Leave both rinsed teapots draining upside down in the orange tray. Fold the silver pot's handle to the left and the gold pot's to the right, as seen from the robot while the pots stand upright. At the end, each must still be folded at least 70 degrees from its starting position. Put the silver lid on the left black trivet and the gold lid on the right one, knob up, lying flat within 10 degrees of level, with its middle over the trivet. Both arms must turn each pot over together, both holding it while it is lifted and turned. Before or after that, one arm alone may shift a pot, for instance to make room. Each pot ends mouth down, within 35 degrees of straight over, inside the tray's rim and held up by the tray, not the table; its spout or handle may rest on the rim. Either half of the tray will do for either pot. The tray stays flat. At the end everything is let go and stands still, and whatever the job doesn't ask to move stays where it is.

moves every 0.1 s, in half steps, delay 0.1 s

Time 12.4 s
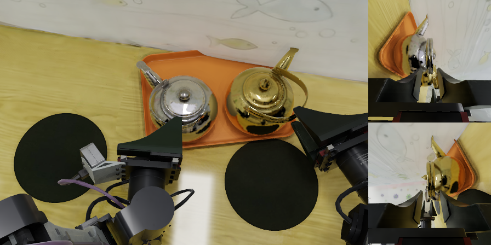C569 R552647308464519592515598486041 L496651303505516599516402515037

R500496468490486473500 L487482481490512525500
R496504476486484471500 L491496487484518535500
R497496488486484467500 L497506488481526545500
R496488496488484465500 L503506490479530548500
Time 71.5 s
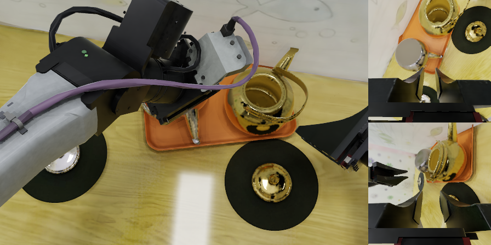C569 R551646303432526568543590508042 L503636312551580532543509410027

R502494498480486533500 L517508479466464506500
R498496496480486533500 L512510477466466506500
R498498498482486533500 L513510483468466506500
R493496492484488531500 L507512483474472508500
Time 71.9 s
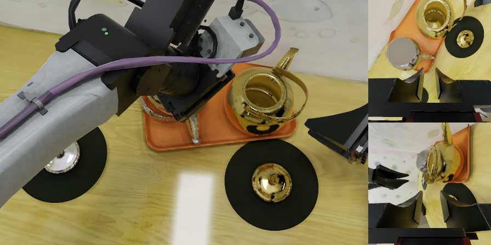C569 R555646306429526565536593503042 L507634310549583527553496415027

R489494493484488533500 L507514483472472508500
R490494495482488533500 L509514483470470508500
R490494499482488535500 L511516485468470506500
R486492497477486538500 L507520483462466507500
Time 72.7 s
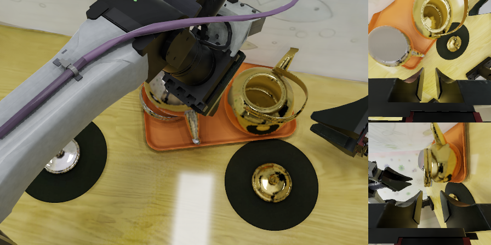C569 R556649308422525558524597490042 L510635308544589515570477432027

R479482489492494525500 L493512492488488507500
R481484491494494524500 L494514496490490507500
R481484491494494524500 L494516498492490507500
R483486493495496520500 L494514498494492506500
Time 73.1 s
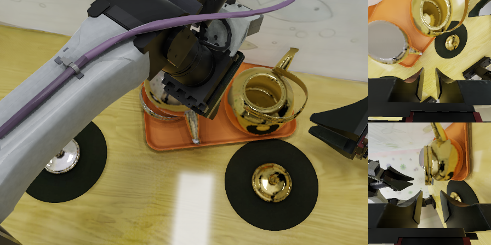C569 R555648307420523556520597489042 L510635307543589513572475435027

R485488493497496516500 L494508500496494504500
R490488495499498510500 L496504502
R494494496496500506500 L496502504
L496502504
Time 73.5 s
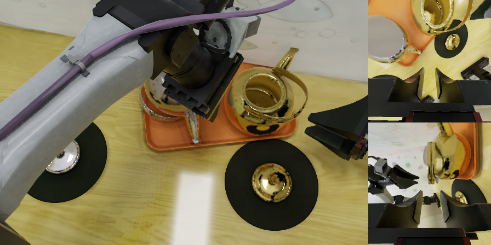C569 R554646307418518555514598489042 L510636307542590512573474437027

L496500504
hold
hold
hold
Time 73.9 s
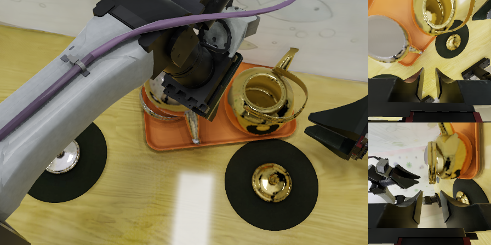C569 R554646307418517555513598487042 L510636307541590513574475437027

hold
hold
hold
hold
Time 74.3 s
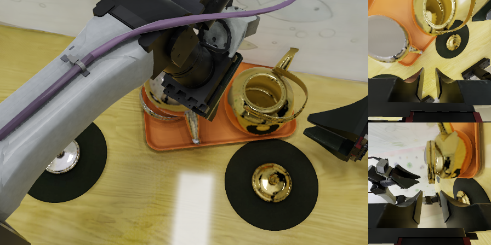C569 R553646306418517555512598486042 L510636307541590513574475437027

hold
hold
hold
hold
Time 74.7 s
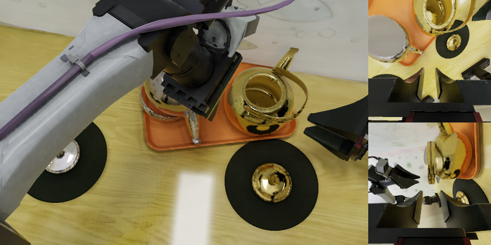C569 R554647307418517555513598487042 L510636307541590513574475437027

R491502509
R483504515
R479504519
R486498523504502494500
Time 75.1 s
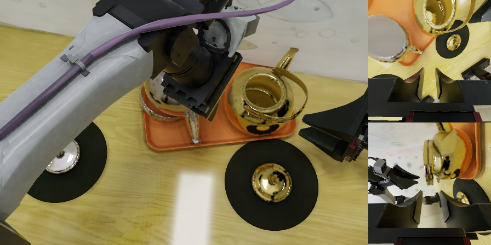C569 R550648307417517553511598485042 L510636307541590513574475437027

R494496524506504494500
R496496524506504494500
R496496524506504494500
R496496524506504494500
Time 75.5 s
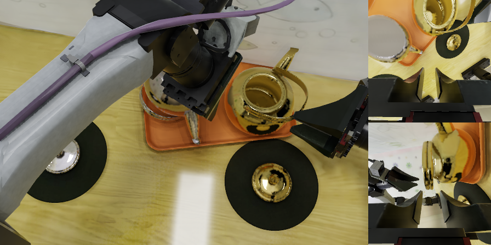C569 R548649309417517554511598485042 L510636307541590513574475437027

R496496522506504494500
R501494518506504494500
R505492514505504492500
R507492512506504494500
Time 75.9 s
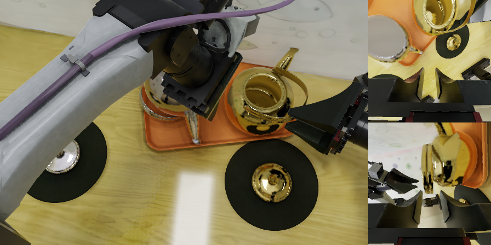C569 R547649311418517554511598485042 L510636307541590513574475437027

R507492510504504494500
R507494508504504494500
R505494508504504494500
R504494506506502494500
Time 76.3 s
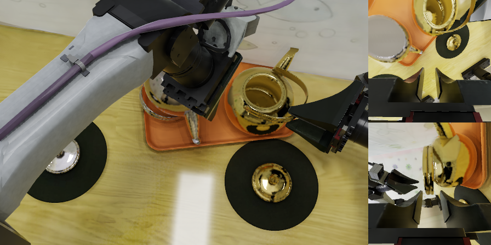C569 R547649311418518555512598486042 L510636307541590513574475437027

R504496504
hold
hold
hold
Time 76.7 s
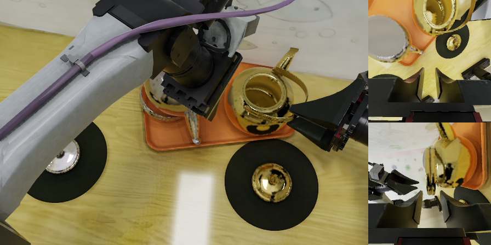C569 R547648311419519556514598486042 L510636307541590513574475437027

R502500502502500500460 L502500500500500500518
R502500502502500500460 L500500500500500500518
R502500502502500498477 L500500500500500500511
R500498502500500498482
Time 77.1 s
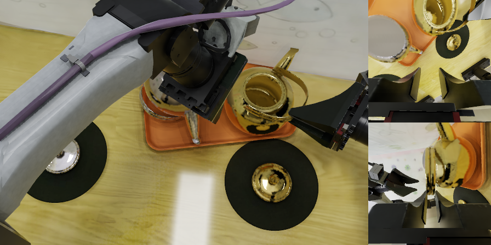C569 R547648312419519556514598487019 L510636307541590513574475437044

R500498502500500500482
R500498502500500500482
R500478502
R500456502
R497438492
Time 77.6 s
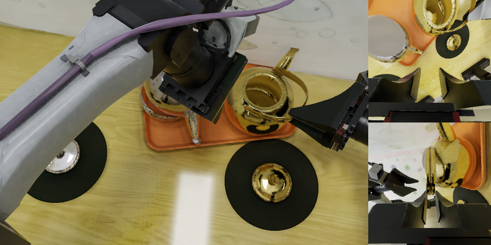C569 R547648312420521556515598486019 L510636307541590513574475437044

R493422484
R477430455504496506490
R467446434505494508490
R470468438503494510490
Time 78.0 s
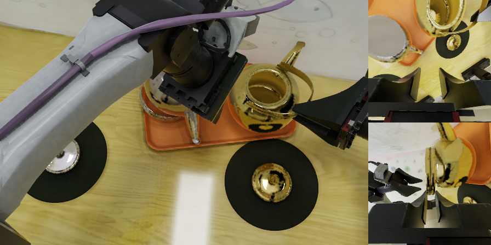C569 R546640308422523558519597487019 L510636307541590513574475437044

R463482432499492510490
R457486427501490510490
R462484436503490510490
R455480433505490510490
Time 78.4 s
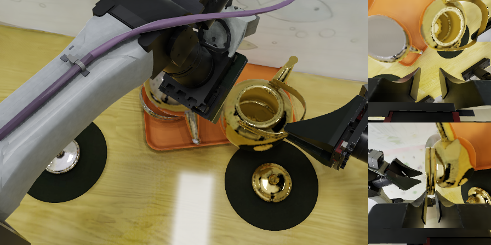C569 R541640298421524557519597484019 L510636307541590513574475437044

R449482431507490510490
R454484439505490510490
R448480443507488510490
R448478445509486509490
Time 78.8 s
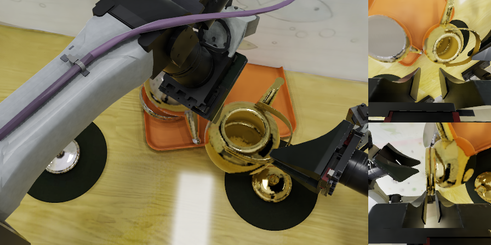C569 R535640290420525555519597485019 L510636307541590513574475437044

R453482451507488510490
R446482450507488510490
R443482452507486510490
R451482459507488510490
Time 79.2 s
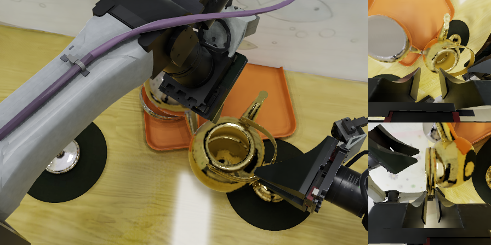C569 R527640281418524552519597485019 L510636307541590513574475437044

R449482463507488510490 L504512498
R450486467507488508490 L508524497500502498500
R454496471507488508490 L514544493498504498500
R467498480507490508490 L519562491498504496500
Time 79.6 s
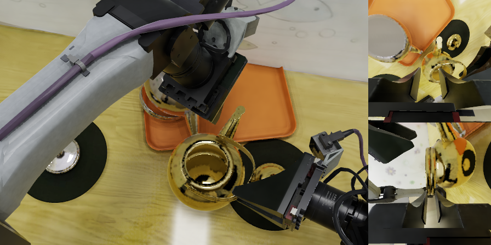C569 R518641274415524547519597485019 L509638307540591512574475438044

R486496497508496505490 L524550494500504494500
R494500502510496505490 L528546498501504492500
R496504502510496505490 L532538502503504490500
R494508500508494505490 L532544496501504490500
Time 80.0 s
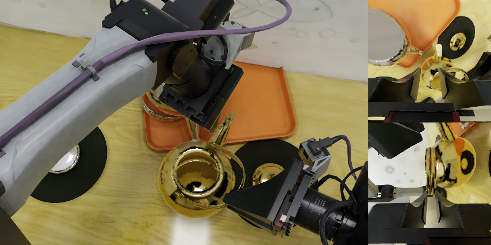C569 R517643274415523547518597485019 L509644306540591511574475438044

R494504498508494505490 L530536494499504492500
R494504498510494503490 L530530494499504492500
R494504498510494503490 L528524494499504492500
R494510498508494503490 L525526490500504494500
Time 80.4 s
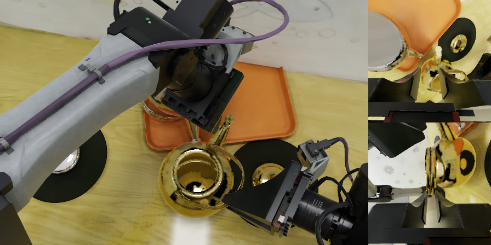C569 R517645274415523548518597486019 L510647307542590512573474437044

R494510498508494505490 L523530488498504494500
R496510498508494505490 L523528488498504494500
R496508498508494505490 L523528488498504494500
R496502496508494503490 L523526488498504494500
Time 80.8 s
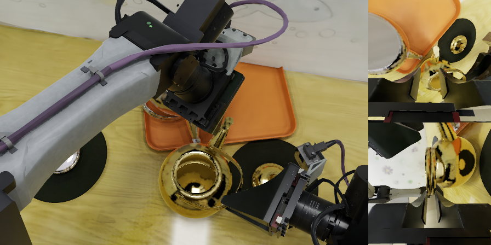C569 R517648274415522548518597486019 L511648307543590511573473437044

R493500492506494504490 L521524489498504496500
R493498490504494506490 L521522489
R493498492502494506490 L521520489
R493498492502494506490 L519520489
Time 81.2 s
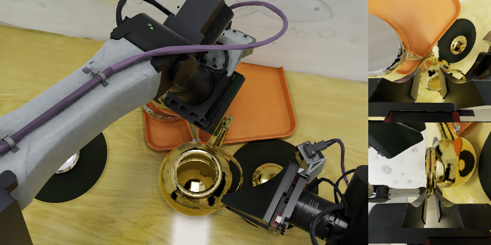C569 R517649275415522548518598488019 L511649306543590511573473437044

R493498492502494506490 L519518491
R493496490502494504490 L515516491
R495496490500494504490 L510510495
R495496492 L506504498
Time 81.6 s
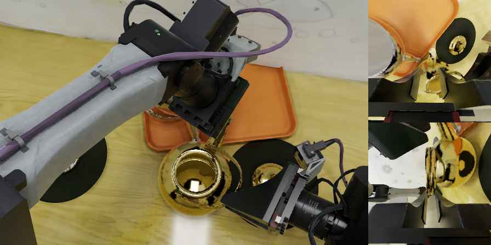C569 R517649274415521548518598489019 L513651305544589510571472435044

R498496494
R498496494
R498496496
hold
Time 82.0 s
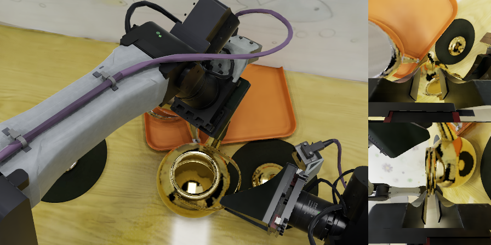C569 R517649274414520546517598489019 L514651305545589510571472435044

hold
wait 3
L504512500
L510522499500500498500
L514528499
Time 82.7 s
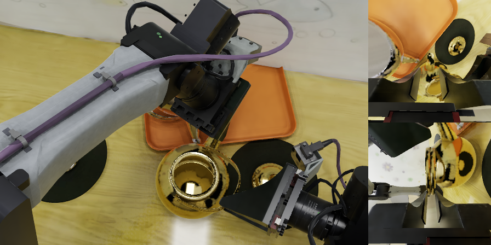C569 R516648274413520546516598489019 L514653305545589510571471436044

L512524503
R500500500 L513518507
R500500502 L513514507
L512516505502502496500
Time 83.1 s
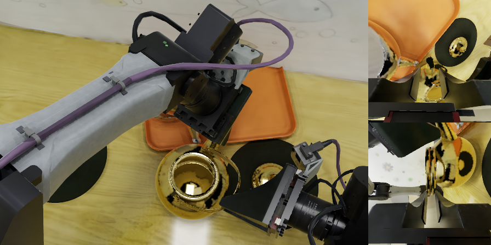C569 R516648273413520546516598488019 L515656305545589509571471436044

L512518503
R502500502 L512518503
L512516505
L510510503
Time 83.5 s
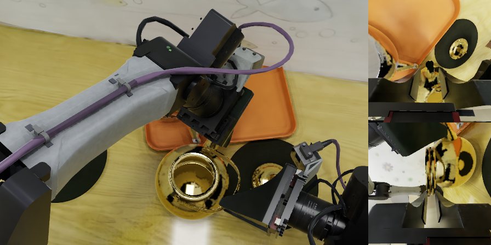C569 R516648273413520545516598488019 L517659304546589509570470435044

L506506504
L504504504
L502504504
L502502504
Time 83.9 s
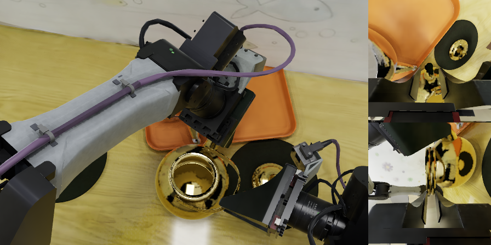C569 R516649273413520545516598489019 L517659305546588509570470435044

L502502502
hold
hold
hold
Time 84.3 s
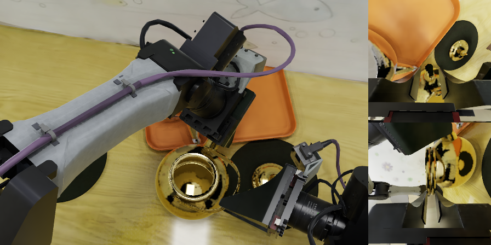C569 R516649273413520545516598489019 L518659305546588509570470435044

hold
R500500502 L500500500500500500460
L500500500500500500460
L500500500500500500474
R498502502 L500500500500500500478
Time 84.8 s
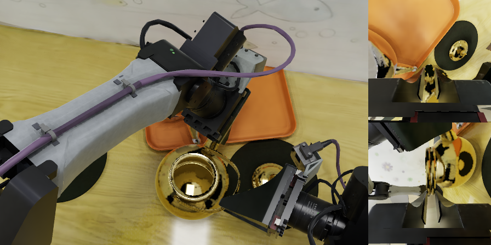C569 R516649273413520545516598489019 L518659305546588509570470435023

L500500500500500500478
L500500500500500500478
R500480502 L500478500
R500460502 L500458498
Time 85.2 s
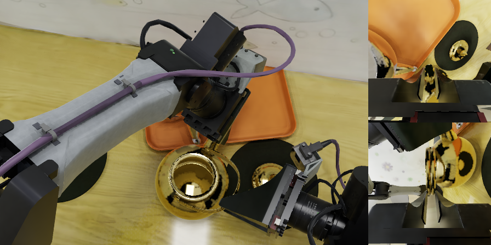C569 R516649273413520545516598489019 L518660305546588509570470435023

R494442498506498498490 L492436495496500504490
R487430493512494493490 L481418493493500509490
R477434482521486489490 L465414482487500515490
R466444470525480484490 L448420470479500521490
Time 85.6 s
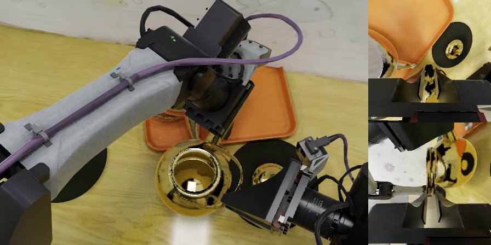C569 R516640274414520546519598492019 L518651305545589508570470435023

R465462460529474480490 L437434458474498526490
R469476460529474480490 L439448454472498526490
R480488467521480485490 L451468461477498522490
R484498469521482487490 L457478461477498520490
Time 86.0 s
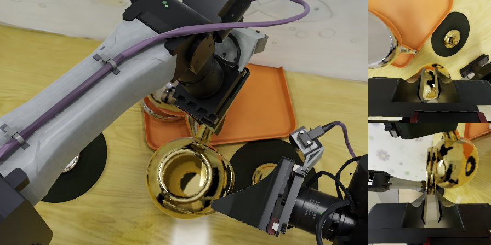C569 R512634270411522539527596508019 L512642302537593501573471438023

R488500471523482486490 L461478463481498517490
R490498473523482486490 L463474464483498515490
R492496478521484489490 L468474470485498513490
R495498480519486491490 L470478470485496513490
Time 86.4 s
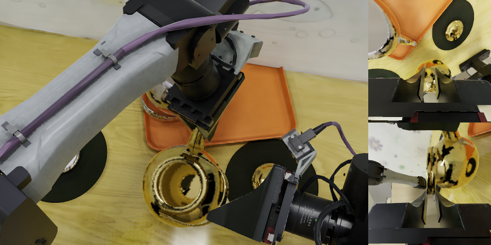C569 R510635267409524535531594516019 L509641299532595496575472440023

R494500478520486493490 L470480468485496513490
R496502476520484493490 L470482466485494513490
R496502476520484493490 L469482464485494513490
R496500478520484493490 L472482466485494513490
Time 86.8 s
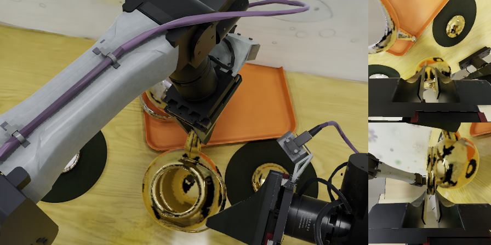C569 R510636265409525532533591524019 L507640297529595493576472442023

R497498482516488495490 L474482470487494513490
R497496486512490499490 L476482474489496511490
R495494490510492499490 L478482477491496509490
R495492492508494499490 L481482479493496509490
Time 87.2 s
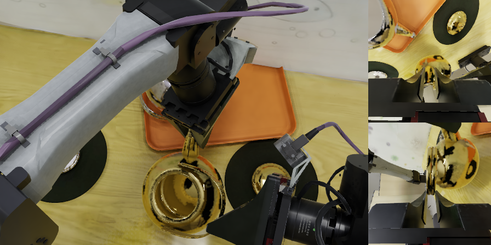C569 R510637264408526530535589529019 L507640296528596491577472443022

R495492492506494502490 L481482481493496509490
R495492492506494502490 L481482479493496509490
R498492494506496502490 L483484481492498507490
R498494494 L485488483494498504490
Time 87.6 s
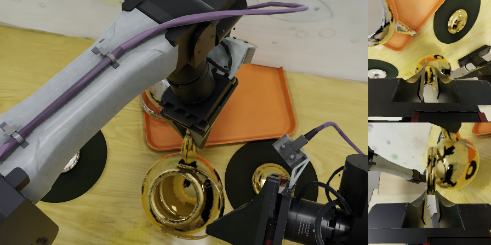C569 R510636263407525529533589531019 L506639295526596490579473444022

R500496498 L489490487494500504490
L491492489
L493492492
R502502504 L496498494
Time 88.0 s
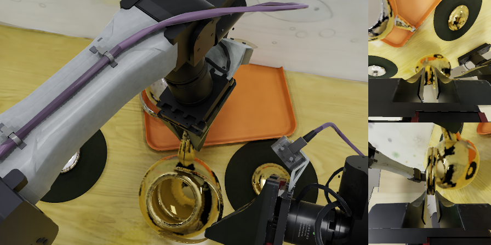C569 R510635262407524528532589532019 L505638294525596489579473445022

R502502504 L496498496
R502502504 L496498496
R502502504 L498498496
R502504506 L498500496
R502504504 L498500496
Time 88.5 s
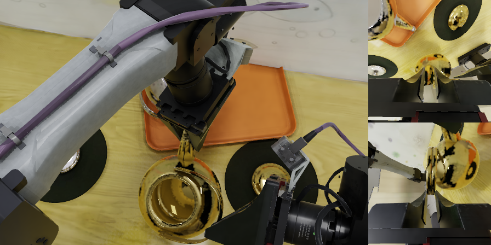C569 R510635262407523528532589533019 L505638294525596489579473445022

R502504504 L498500496
R500504504 L498500496
R500504504 L498500496
R500504504 L498500496
R502504504 L498500496
R502504504 L498500496500500500515
R500504504 L498500496500500500515
R500504504 L498500496500500500514
L507502508
R500498494 L511502513508500495500
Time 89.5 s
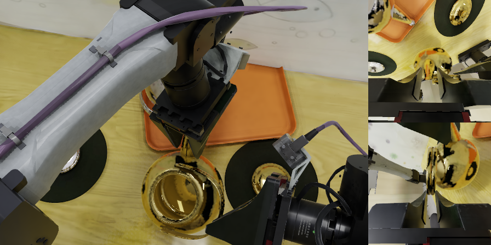C569 R510636263408525530535588533019 L503638292522596485580473446036

R497498492 L511502515508500493500
R497498492496496502490 L511502515508500493500
R497498492496496502490 L507500512508500493500
R497498492 L502494506508500495500
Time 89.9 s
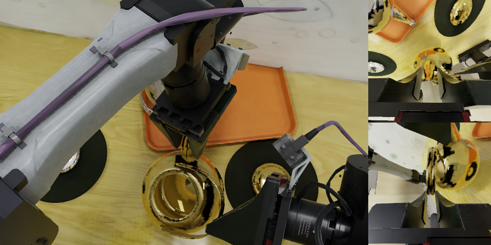C569 R510636263408525530535588533019 L503638292523596486580473446036

R497498492 L498490500506500496500
R497498492 L494486498506500496500
R500496494 L494490496
R498496496 L498494500
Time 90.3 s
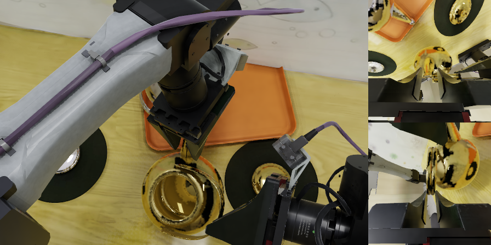C569 R510636263408526529535588532019 L502637291523596487580473446036

R498496498 L500496506
R500494500 L505500510
R500494500 L505500508
R500496502 L505500510
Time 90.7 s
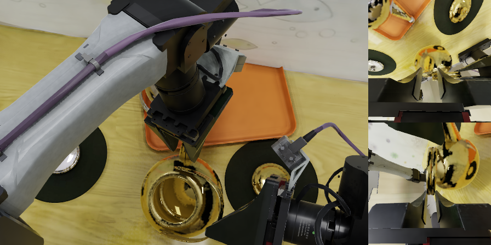C569 R510636262407525528534589532019 L502637290524596487580473446036

L503500508
L503500508
L502500506
L500500504
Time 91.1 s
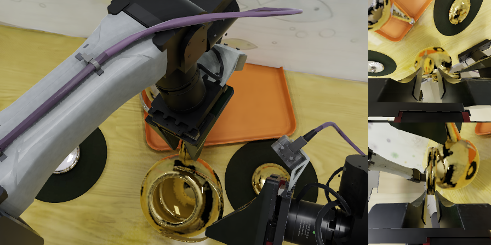C569 R510636262407525528534589532019 L502637291525596488579473445036

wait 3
L502502504
L505506508
L505506508
L505506508
L504506506
L504506506
L502506506
L502504506
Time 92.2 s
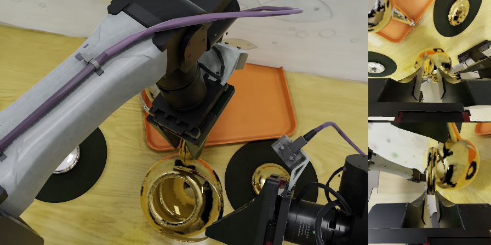C569 R510636262407525528534589532019 L503637291525596489579473445036

L502504506
L504506504
L502508502
L500506500
hold
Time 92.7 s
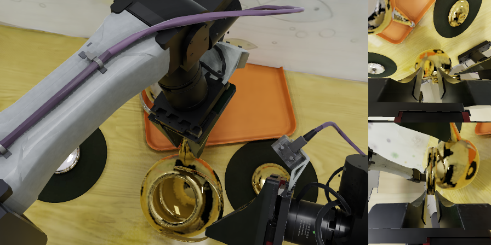C569 R510636262407525528534589532019 L503637292525596488579473445036

hold
hold
L500498500500500500464
L500498500500500500464
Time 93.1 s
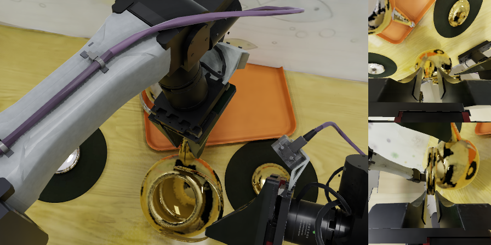C569 R510636262407525528533589532019 L503637292525596489579473445024

R505498510515500491490 L507486508508502493477
R509498519527502482490 L511474517515504489477
R514498529540500475490 L516464525523506484477
R518500535550500470490 L516456529529506480490
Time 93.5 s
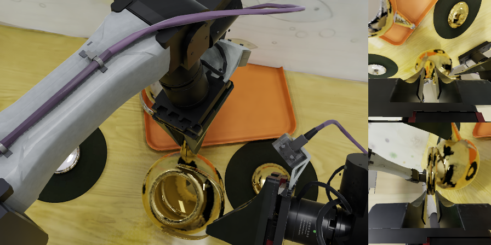C569 R511636264409528530538585536019 L504637294527596491578473443025

R521500539556496468490 L514452527531506478490
R523502541560494466490 L512448527533506478490
R525506542560494466490 L512454523533506478490
R527512542558492466490 L511464521531506480490
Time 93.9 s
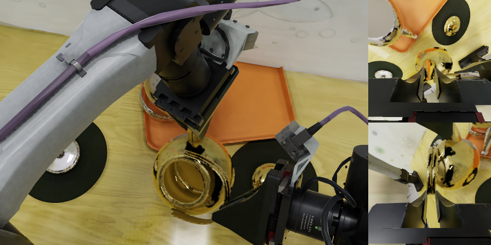C569 R513636269412532536547569555019 L506630299536593504573475437025

R529516544556490464490 L511472521531504480490
R532516550558488464490 L512474523533502480490
R534516552558488462490 L513476521533502478490
R536514554560486462490 L513476519533502478490
